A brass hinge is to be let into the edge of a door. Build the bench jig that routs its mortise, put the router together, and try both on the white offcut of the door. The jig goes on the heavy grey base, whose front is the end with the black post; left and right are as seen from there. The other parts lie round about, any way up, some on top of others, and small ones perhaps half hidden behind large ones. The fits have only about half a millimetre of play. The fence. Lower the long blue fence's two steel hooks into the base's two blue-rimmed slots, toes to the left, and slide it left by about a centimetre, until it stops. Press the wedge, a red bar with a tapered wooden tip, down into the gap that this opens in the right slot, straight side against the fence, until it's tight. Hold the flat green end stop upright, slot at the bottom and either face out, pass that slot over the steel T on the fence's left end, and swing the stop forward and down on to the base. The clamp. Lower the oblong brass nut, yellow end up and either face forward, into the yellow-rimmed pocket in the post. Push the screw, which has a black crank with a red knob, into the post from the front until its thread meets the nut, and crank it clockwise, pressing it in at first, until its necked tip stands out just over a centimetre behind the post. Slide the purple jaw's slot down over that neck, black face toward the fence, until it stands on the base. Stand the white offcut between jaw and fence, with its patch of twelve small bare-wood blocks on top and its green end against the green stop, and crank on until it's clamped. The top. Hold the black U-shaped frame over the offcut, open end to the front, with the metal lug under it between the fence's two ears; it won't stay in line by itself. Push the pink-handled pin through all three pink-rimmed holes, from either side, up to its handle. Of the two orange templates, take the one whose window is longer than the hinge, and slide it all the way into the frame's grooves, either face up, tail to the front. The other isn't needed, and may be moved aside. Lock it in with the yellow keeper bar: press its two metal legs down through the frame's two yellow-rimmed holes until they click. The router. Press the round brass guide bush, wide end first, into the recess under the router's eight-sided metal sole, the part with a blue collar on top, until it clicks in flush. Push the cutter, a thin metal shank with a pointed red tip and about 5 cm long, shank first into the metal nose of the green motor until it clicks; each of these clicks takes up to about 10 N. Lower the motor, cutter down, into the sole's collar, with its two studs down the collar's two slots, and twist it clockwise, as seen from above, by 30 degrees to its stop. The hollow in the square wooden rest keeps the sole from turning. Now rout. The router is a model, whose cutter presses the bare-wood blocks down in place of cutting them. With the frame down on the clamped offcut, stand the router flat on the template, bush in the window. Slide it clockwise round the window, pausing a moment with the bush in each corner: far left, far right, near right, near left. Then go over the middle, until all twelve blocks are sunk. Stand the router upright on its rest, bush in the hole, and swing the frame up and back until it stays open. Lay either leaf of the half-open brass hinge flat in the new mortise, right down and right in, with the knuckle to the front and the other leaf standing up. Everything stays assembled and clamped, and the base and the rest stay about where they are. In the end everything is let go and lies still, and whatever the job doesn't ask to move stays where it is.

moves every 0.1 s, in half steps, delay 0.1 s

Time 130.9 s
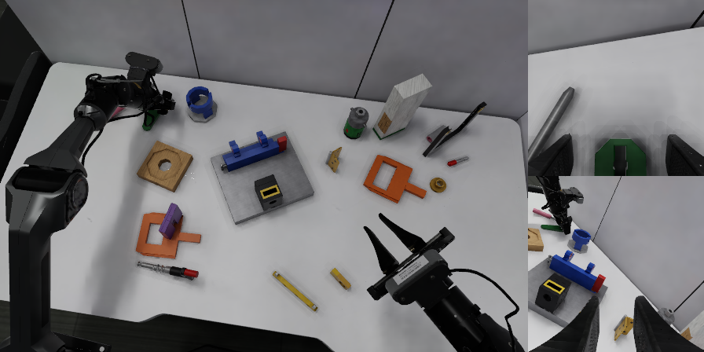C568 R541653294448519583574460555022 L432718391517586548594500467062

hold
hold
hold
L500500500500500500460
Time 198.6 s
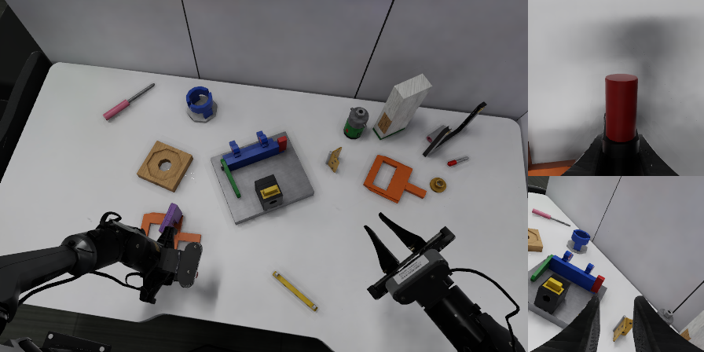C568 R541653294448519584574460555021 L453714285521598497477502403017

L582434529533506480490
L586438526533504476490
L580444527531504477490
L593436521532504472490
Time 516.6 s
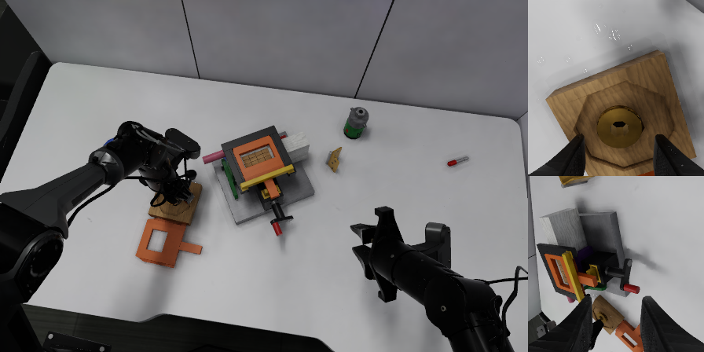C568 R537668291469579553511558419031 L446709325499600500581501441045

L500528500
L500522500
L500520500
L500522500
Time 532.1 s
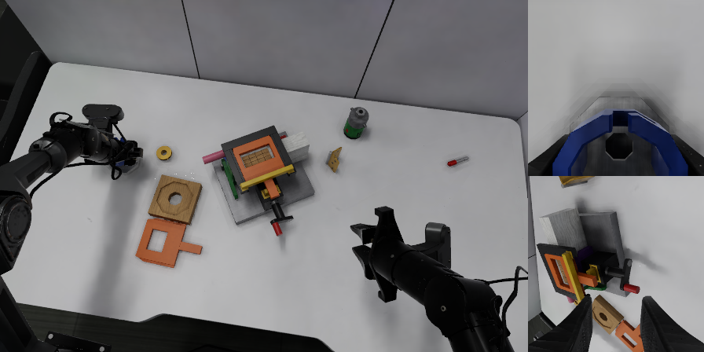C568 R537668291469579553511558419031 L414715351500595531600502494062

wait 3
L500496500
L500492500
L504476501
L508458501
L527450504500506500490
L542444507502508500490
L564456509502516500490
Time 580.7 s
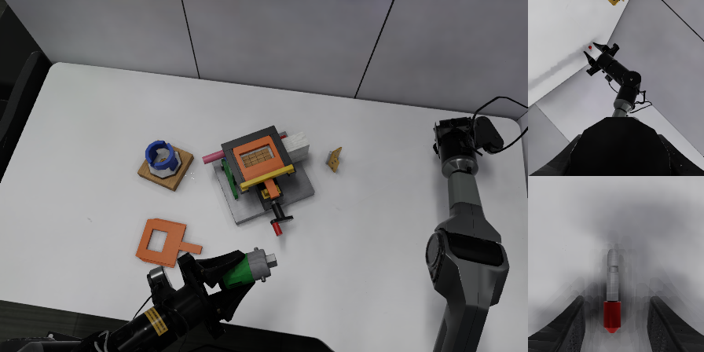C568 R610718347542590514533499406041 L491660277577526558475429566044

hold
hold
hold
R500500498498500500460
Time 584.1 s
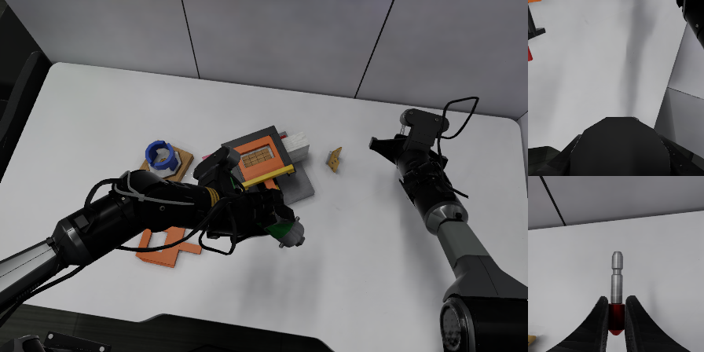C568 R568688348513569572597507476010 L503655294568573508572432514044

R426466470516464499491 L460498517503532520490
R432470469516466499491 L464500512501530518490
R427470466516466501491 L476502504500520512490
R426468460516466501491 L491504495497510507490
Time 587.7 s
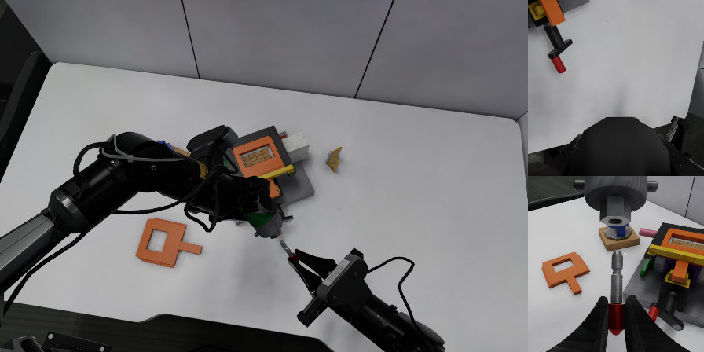C568 R510672284430533563568506573010 L496655298560580498580440499044

R491480508
R495482505503500506491
R495484505505500505491
R495484505505500505491
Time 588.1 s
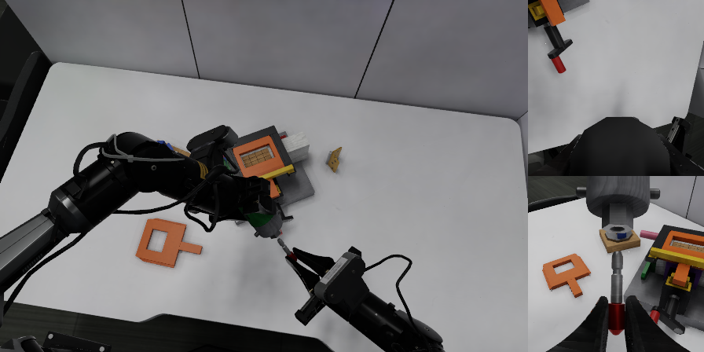C568 R509671285430533563568506573010 L496655298560580498580440499044

R495484505505500503491
R497486505
R496488503
R498492502
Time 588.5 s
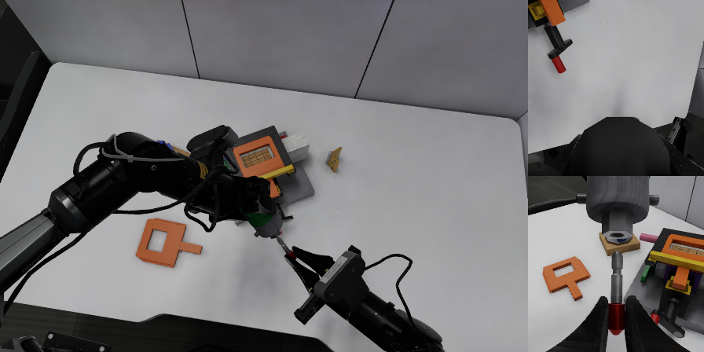C568 R509670285429532563568506573010 L496655298560580498580440499044

R498494500
hold
hold
hold
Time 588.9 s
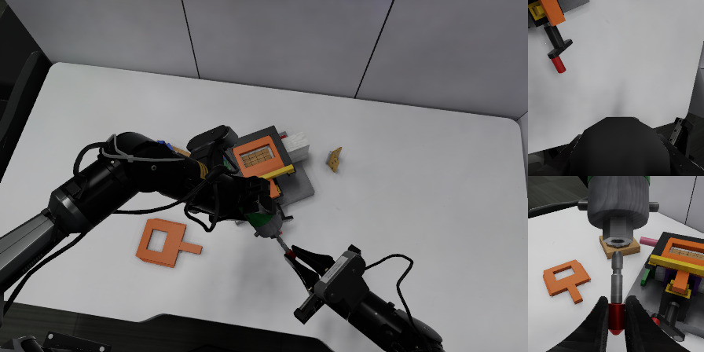C568 R509669285429530564568506573010 L496655298560580498580440499044

hold
R499496504500500502491
R495490507503500504491
R495492507
R496498503
R500504500
R500506500
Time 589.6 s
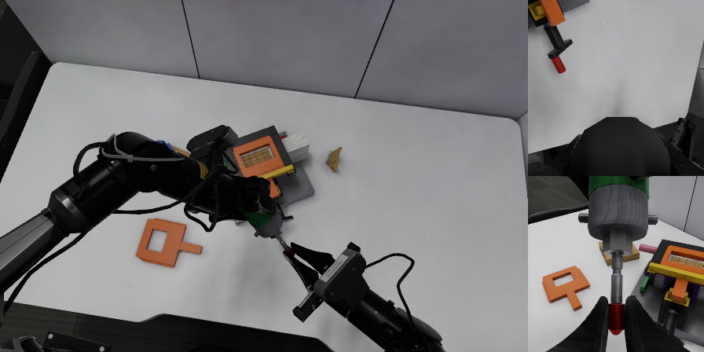C568 R508668286429528564568505573010 L496655298560580498580440499044

R500506500
R500504500
R500504500
R500504500
R500504500
R500504500
hold
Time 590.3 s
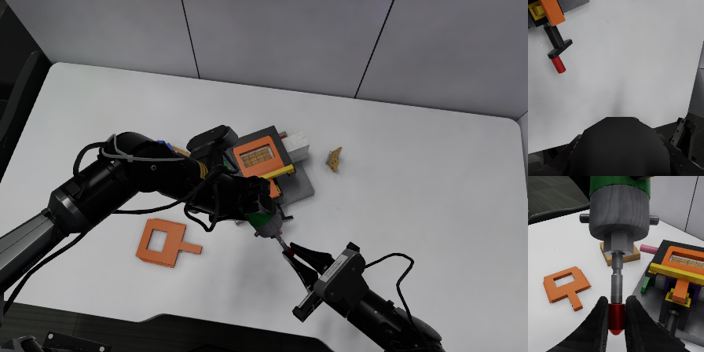C568 R508668286428528564568505573010 L496655298560580498580440499044

hold
R500502502
hold
R498500502
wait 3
R497496505
R495494507
R495494507
R495492507
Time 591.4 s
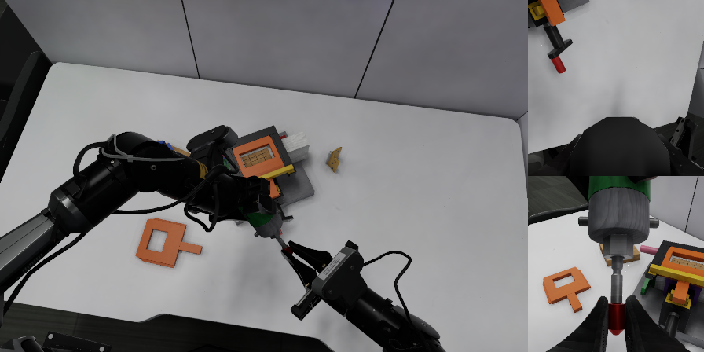C568 R507667287429528564568505573010 L496655298560580498580440499044

R493492507
R493492507
R493490507
R493488507
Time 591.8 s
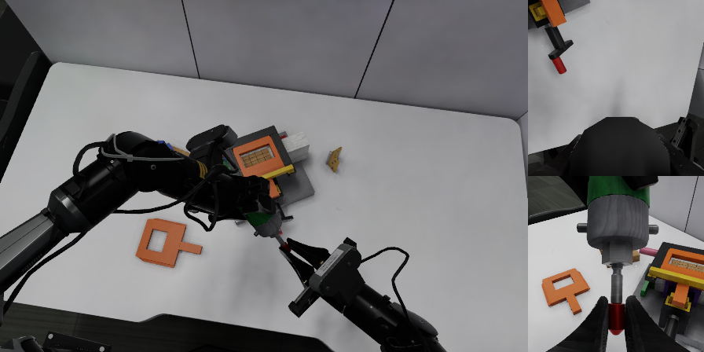C568 R507667288429529564568505573010 L496655298560580499580440499044

R491486508
R491484508 L504500497
R491484508 L503500495
R493484505 L503500495
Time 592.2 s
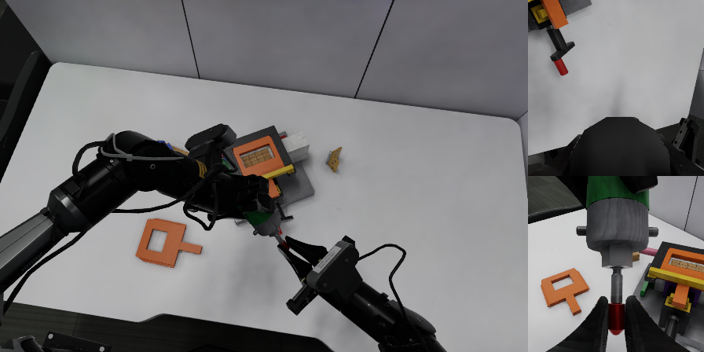C568 R506666289429530564568506573010 L495655298560580499580440499044

R494488503 L504500497
R496488503
R498490502
R498490502
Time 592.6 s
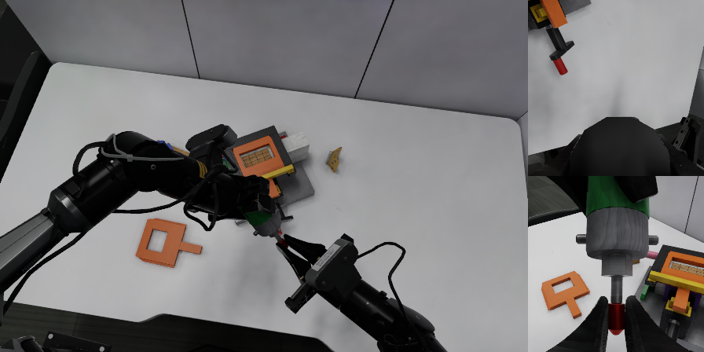C568 R505665289429529564568506573010 L496655298560580499580440499044

R498490500
R498490500
R498492500
R498492500
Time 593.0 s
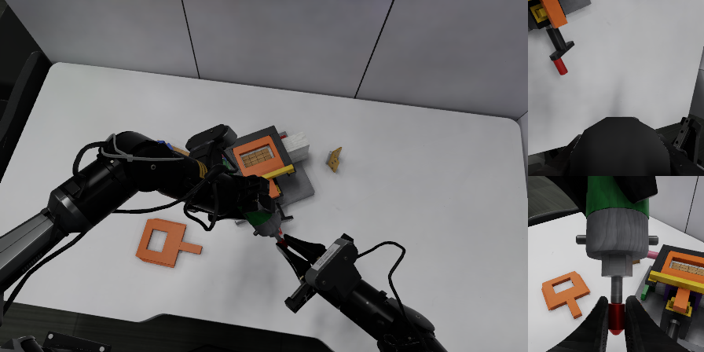C568 R505665289429530564568506573010 L496655298560580499580440499044

R498492500
R498492500
R498492500
R498494500
R498494500
R498494500
R498494500
R498494500
R498494500
R498494500
R498496500
R498496500
R496492503503498506491 L499502496
R495490507505498507491 L497504496498500502490
R495486507506498509491 L499506494496502503490
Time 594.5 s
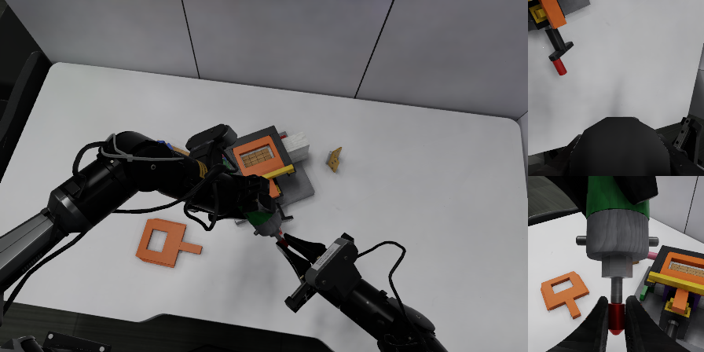C568 R505665289429529564568506573011 L496655298560580499580440499044

R497490505505498507491 L497510492
R496488503503498508491 L496512488495502505490
R494484503503498508491 L498516486493504505490
R494486501503498508491 L498514486493504505490
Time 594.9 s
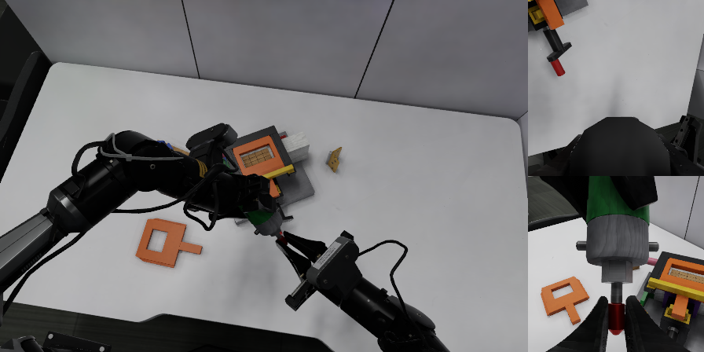C568 R505664290428527564568505573011 L496654298560580499580440498044

R494486501503498508491 L498514486493502505490
R496486501503498508491 L498514486493502505490
R496486501503498508491 L498516486493502505490
R494486501503498508491 L498516486493502505490
R494488501503498508491 L498516486493502505490
R500500500500500500491 L500500500500500500490
hold
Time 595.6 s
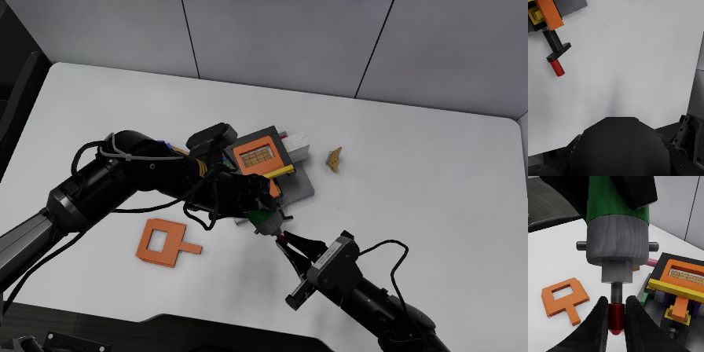C568 R505664290428527564568506573010 L496654298560580500580440498044

R502500500 L498502500
R504500497 L496502499
L496502499
R504504497 L494500503
R506508497498500498491 L493498507500498500490
R506510497 L493498507
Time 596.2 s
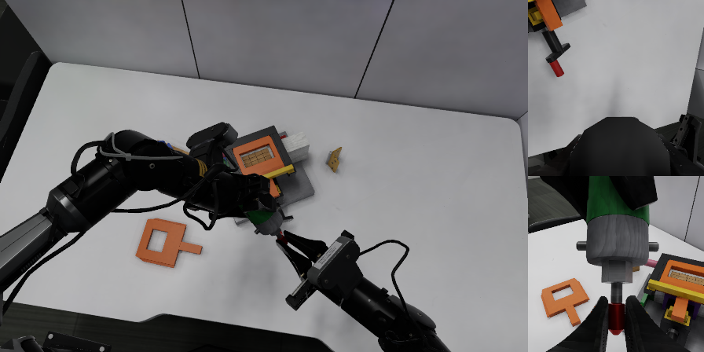C568 R505663290428526564568506574010 L496654298561580500580439497044

R505510495 L493500507
R503508495 L493500507
R502508498 L493500507
R502508498498500498514 L493500507
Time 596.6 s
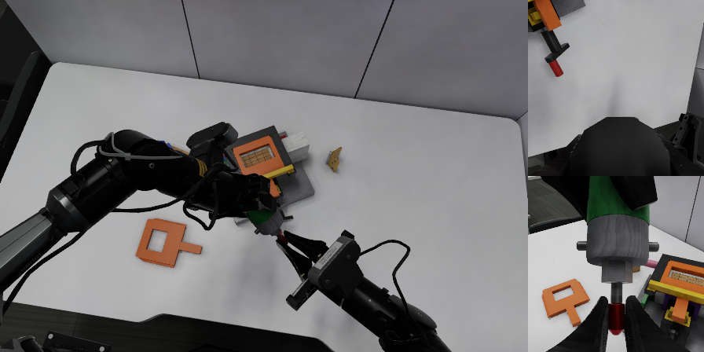C568 R505663290428526564567506574010 L496654298561579499579439497044

R504508497497502496509 L493500505
R504510497497502496506 L493502505
R508526497493504493500 L493502509
R512534498490504491500 L493502509
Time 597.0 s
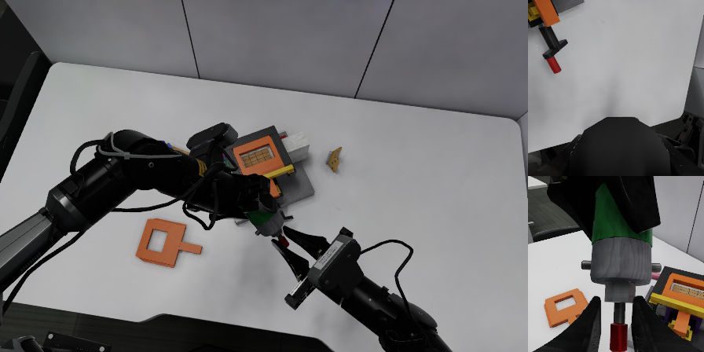C568 R504660290426522564566505575019 L496653298561579498579439498044

R512534496491504493500 L493502507
R510530496493504493500 L495502505
R506524497495502495500 L497502505
R516512489
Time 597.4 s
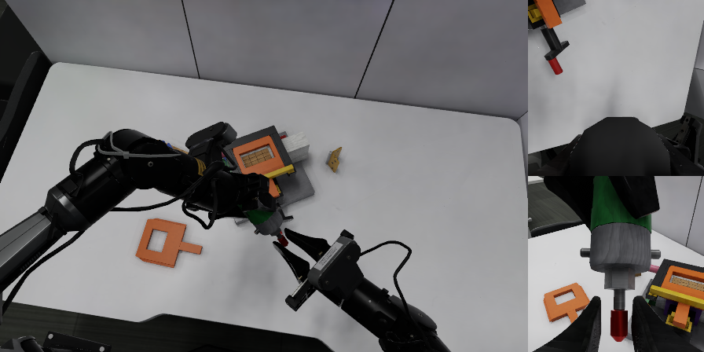C568 R505662290427525564567505574019 L496653298561579499579439498044

R527500481
R534492474
R534484472502498500500
R538478485510500496500 L484514523507494507490
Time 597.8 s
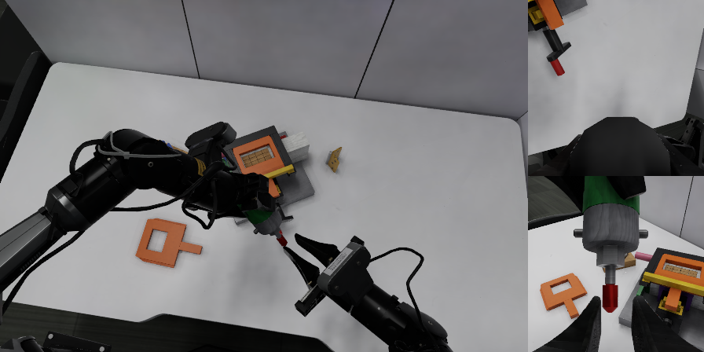C568 R510663287429527565569505573019 L496654298561580499580439498044

R545476501517504493500 L467528544513490514490
R549474512522506488500 L454538563515486520490
R532480507517502491500 L468526548513488514490
R532480509518502489500 L466526550513488514490
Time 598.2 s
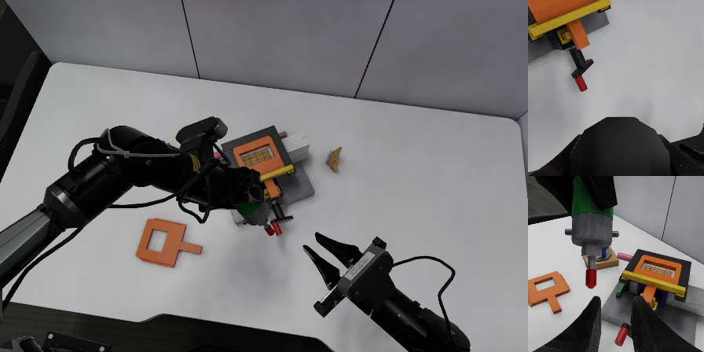C568 R518661288433526570572498570019 L490657304554584506584446498044

R538476512522504488500 L461530555515488516490
R550472518526506484500 L454536563515486520490
R554470517525506482500 L445538568518486521490
R553470515525506482500 L440536567518486521490
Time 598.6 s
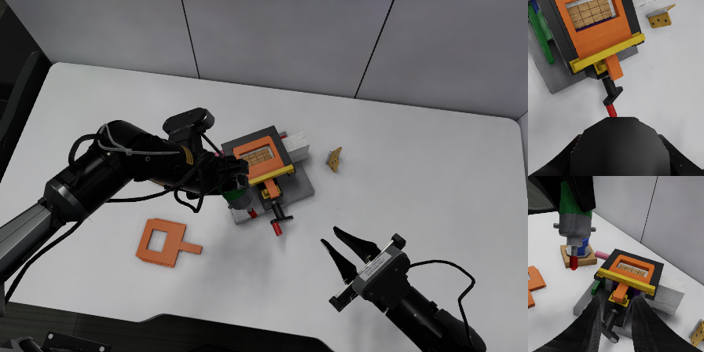C568 R525659291438524575574487566019 L483662312545588515589455500044

R553468515527506479500 L440532567520488521490
R555468511527506479500 L438528567520488521490
R554470509525506478500 L436526566520488523490
R554470507524506476500 L436526566520488523490
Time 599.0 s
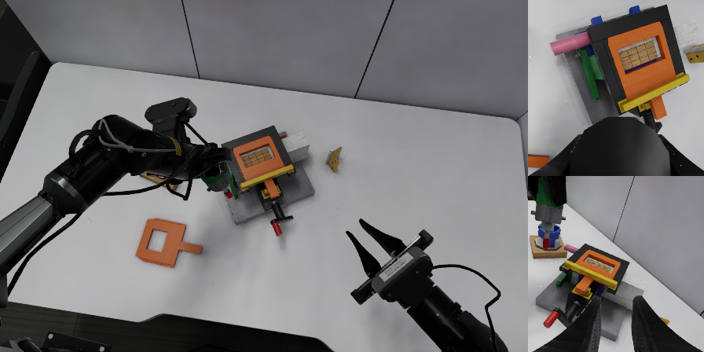C568 R535657293445522581575472559019 L473667322532591526594466503044

R533476505517502483500 L434524564520490523490
R514480502512500490500 L431522562520492523490
R502482500510498496500 L431520560520492523490
R500484500508496497500 L429516561520492525490
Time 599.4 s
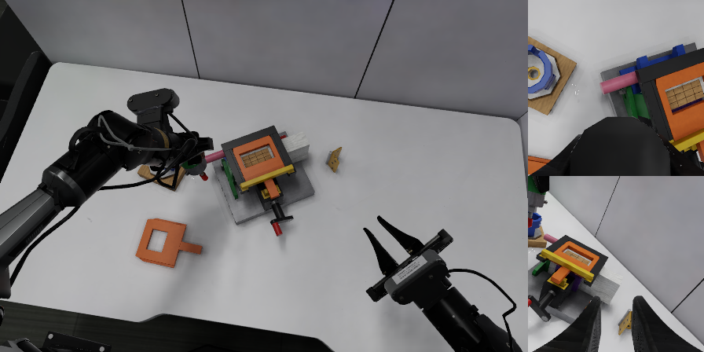C568 R541655294449521583574462555019 L461671331518591536597478505044

R498484500506496499500 L427514559520494525490
R498486500 L427512559518494525490
R498488500 L428520555518496525490
R500492500 L428528553516496524490
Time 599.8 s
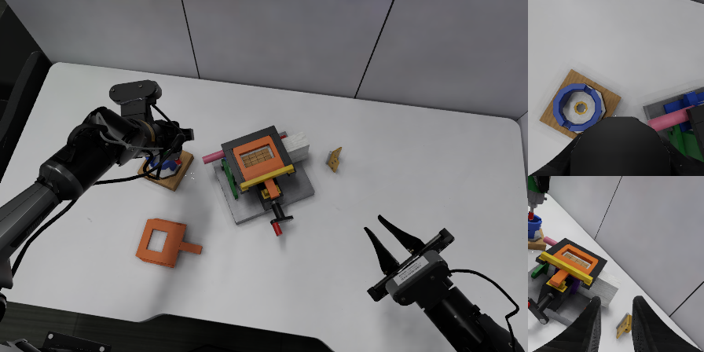C568 R541654294448520583574461555019 L449674340504589545599492508044

R500496500 L442526542514498520490
L464534528508498513490
L483542519505500507490
L496546513
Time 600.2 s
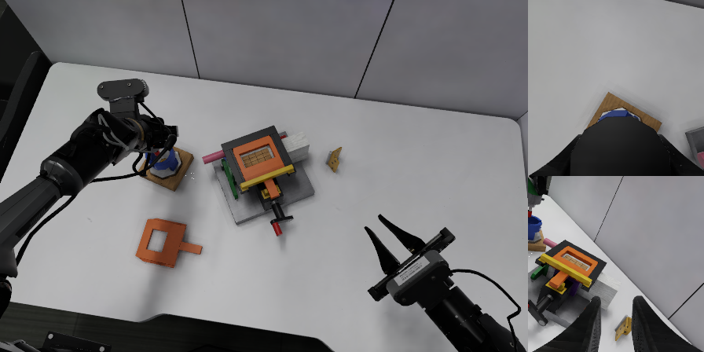C568 R541653294448519583573460555019 L439679345494587550600502510044

L501544508
L501536508
L503520508
L503516508
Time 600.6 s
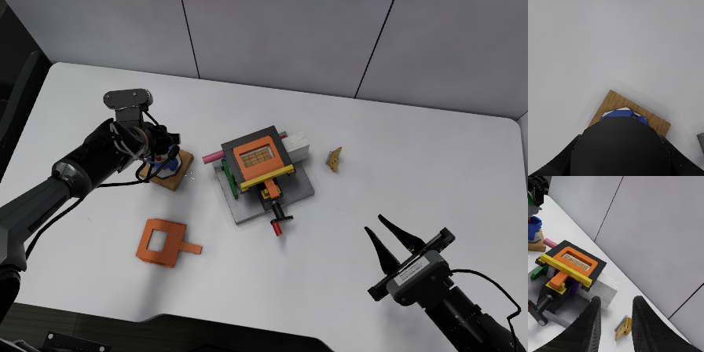C568 R541653294448519583573460555019 L439686346493586550599503510044

L503516508
L503518506
L503520506
L503520506
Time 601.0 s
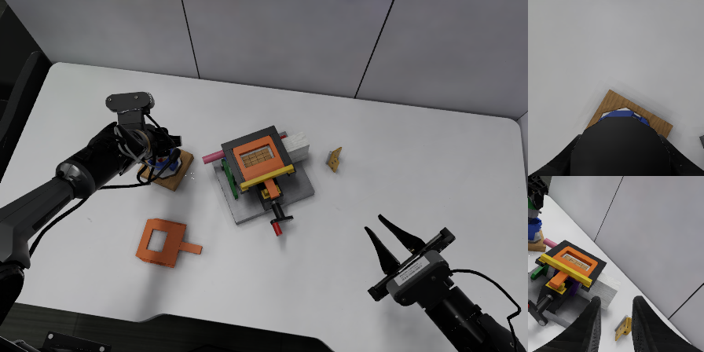C568 R541653294448519583573460555019 L439688346493586550599503510044

L503520506
L503512506
L503506504
L503502504
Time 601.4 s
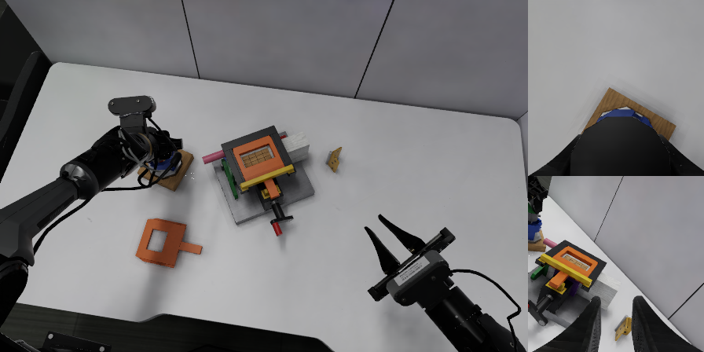C568 R541653294448519583573460555019 L439691346493586550599503510044

L503502504
L503500506
L503500506
L503500504
hold
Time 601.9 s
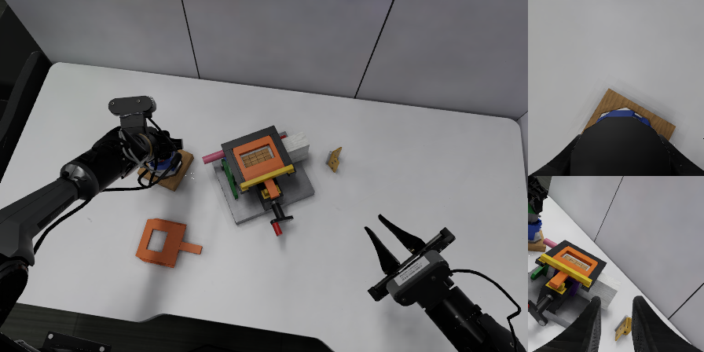C568 R541653294448519583573460555019 L439691346493586551600503509044

hold
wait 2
L502504502
L507510503500502498490
L507508503
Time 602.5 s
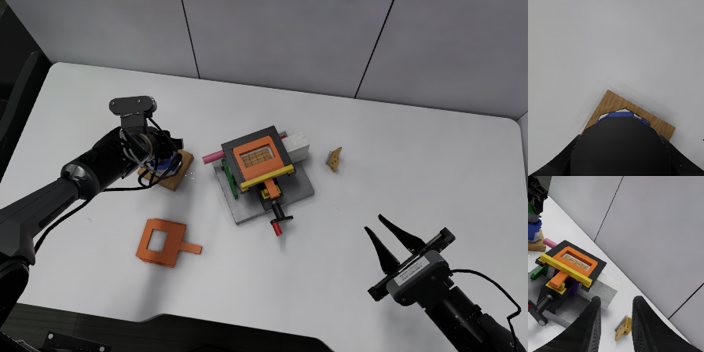C568 R541653294448519583573460555019 L439692347493586551600502509044

L504504501
hold
hold
hold
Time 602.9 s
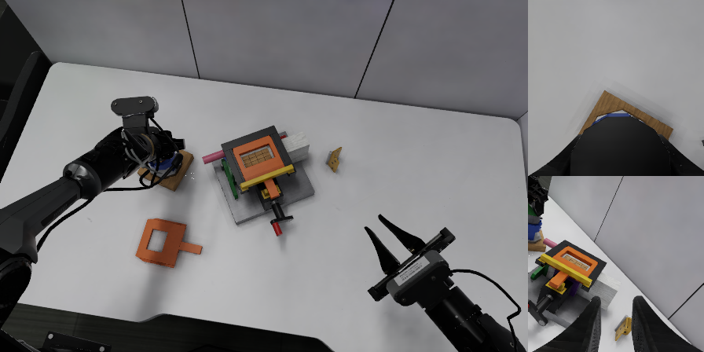C568 R541653294448519583573460555019 L440692347494586551600502509044

hold
L500502500
L500502498500500498490
L498504498
L498506498
L500506500
L500506500
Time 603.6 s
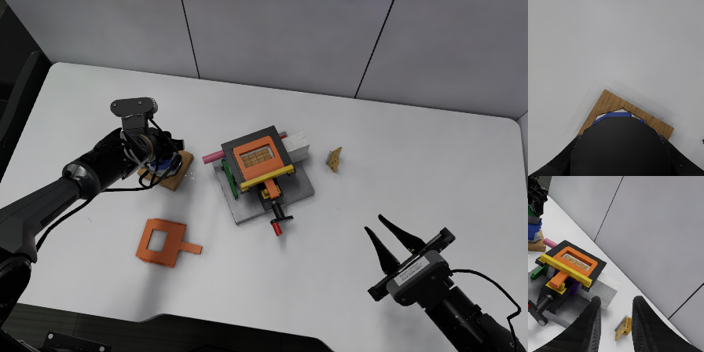C568 R541653294448519583573460555019 L440693347495586551600501509044

L500506500
L500506500
L500508500
L500512500
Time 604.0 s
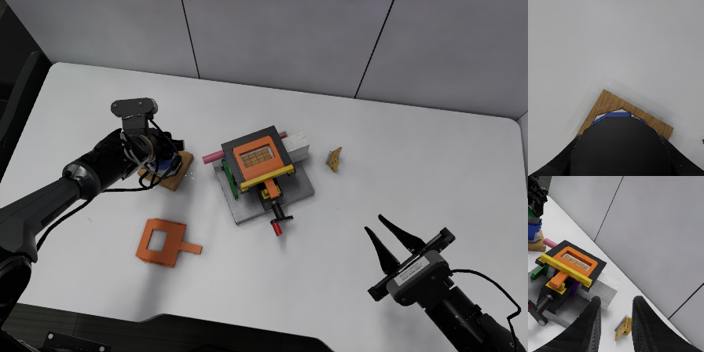C568 R541653294448519583573460555019 L440694347495586551600501508044

L500514500
L500516500
L500516500
L500516500
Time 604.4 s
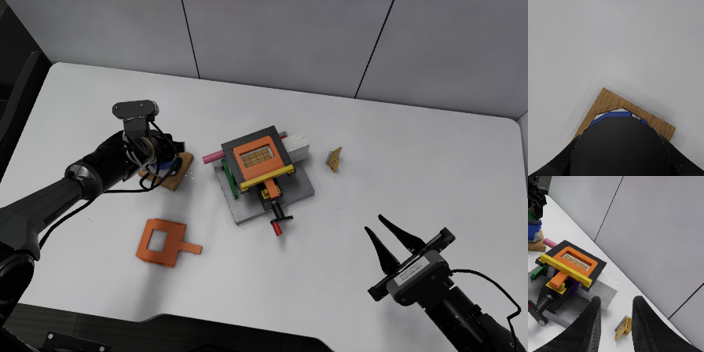C568 R541653294448519583573460555019 L440696347495586551600501508044

L500516500
L500514500
L500510500
L500506500
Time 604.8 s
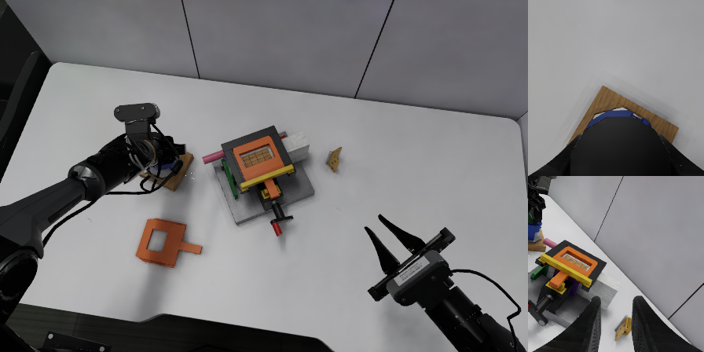C568 R541653294448519583573460555019 L440698347495586551600501508044

L500504500
L500504498498498500490
L500504498
L500504498
L500504498
L500504498
L498504498
L498504498
L498504500
L500500500
hold
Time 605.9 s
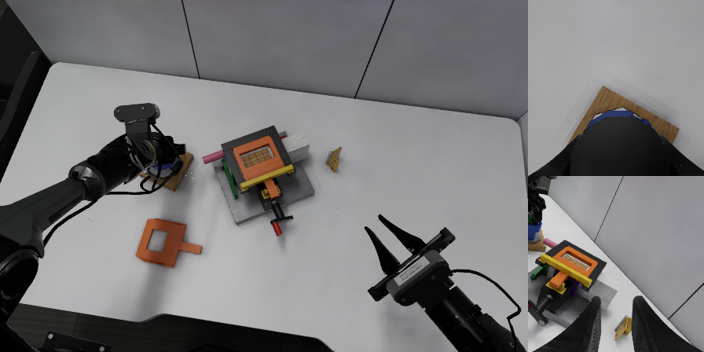C568 R541653294448519583573460555019 L440698347495586551600501509044

hold
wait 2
L500502498
L501502496496502501490
L502502498496512501490
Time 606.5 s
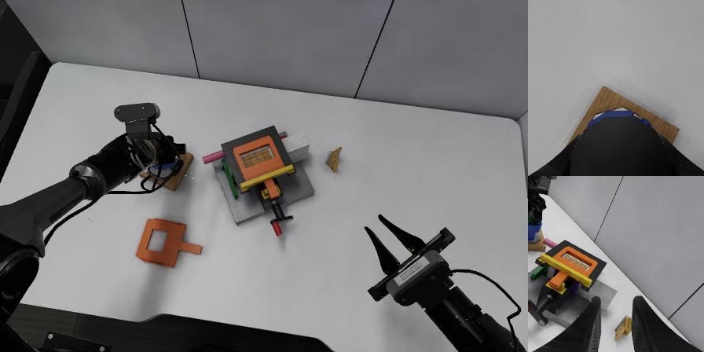C568 R541653294448519583573460555019 L440698347495586551600501509044

L500502498498522502490
L502502498500530502490
L503502495500534500490
L501502496500536500490
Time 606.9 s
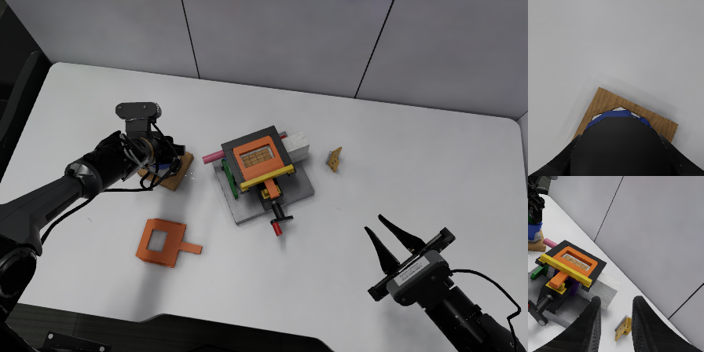C568 R541653294448519583573460555019 L440698347499587550600501499044

L501502496500536500490
L503502495502536502490
L501502494502536502490
L501502494502536502490
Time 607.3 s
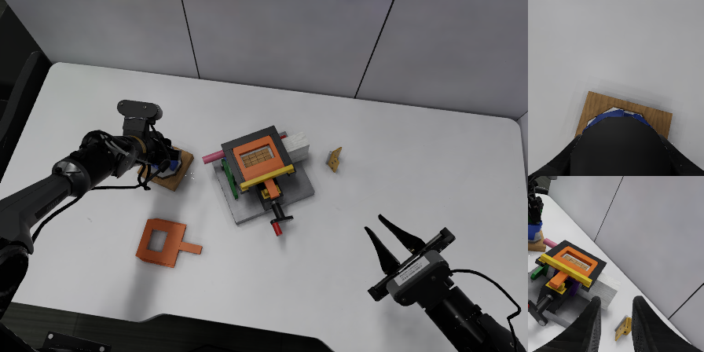C568 R541653294448519583573460555019 L440698348509587549598501481044

L501502494502536502490
L503504493500536502490
L503504491500536502490
L501504492500536502490
